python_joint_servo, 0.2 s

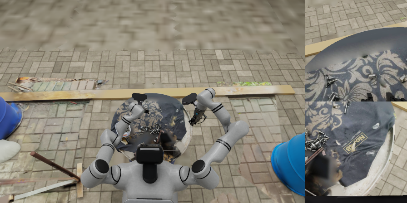R joints 60 58 -112 -78 -89 -106 184, 350 -278 161, 0 0 -100, 51 -86 0, 16. L joints -64 -118 86 69 162 87 -207, 500 50 52, 44 -12 -89, -25 -97 0, 30. Camera -156 -1 1227, 53 -1 -85, 0 -100 1
right.servo_j([1.046, 1.017, -1.955, -1.368, -1.553, -1.843, 3.219])
right.gripper.move(0.016)
left.servo_j([-1.122, -2.063, 1.506, 1.203, 2.830, 1.523, -3.605])
left.gripper.move(0.030)

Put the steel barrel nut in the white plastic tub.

right.servo_j([1.038, 1.011, -1.952, -1.367, -1.551, -1.841, 3.215])
left.servo_j([-1.124, -2.041, 1.537, 1.198, 2.802, 1.512, -3.622])
